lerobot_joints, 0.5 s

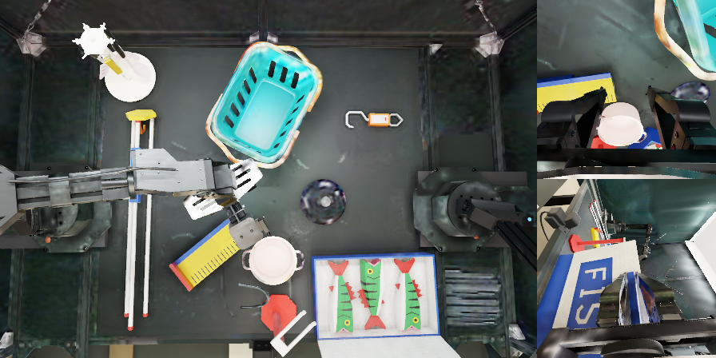R joints 84 34 2 -78 110 35, -350 -240 210, 50 87 2, -3 0 100, 15. L joints 6 6 12 -6 66 68, 32 66 146, -8 -12 -99, 53 -84 6, 46. Camera -1 3 888, 9 -1 -100, 0 -100 1
{"right_j1.pos": 83.9, "right_j2.pos": 33.6, "right_j3.pos": 2.3, "right_j4.pos": -77.7, "right_j5.pos": 110.4, "right_j6.pos": 34.9, "right_grip.pos": 25, "left_j1.pos": 5.8, "left_j2.pos": 6.4, "left_j3.pos": 11.9, "left_j4.pos": -6.1, "left_j5.pos": 66.0, "left_j6.pos": 67.8, "left_grip.pos": 76}

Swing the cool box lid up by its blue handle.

{"right_j1.pos": 84.2, "right_j2.pos": 33.8, "right_j3.pos": 0.9, "right_j4.pos": -78.2, "right_j5.pos": 110.3, "right_j6.pos": 35.1, "right_grip.pos": 20, "left_j1.pos": 1.9, "left_j2.pos": -2.5, "left_j3.pos": 22.3, "left_j4.pos": 8.3, "left_j5.pos": 57.7, "left_j6.pos": 39.1, "left_grip.pos": 77}
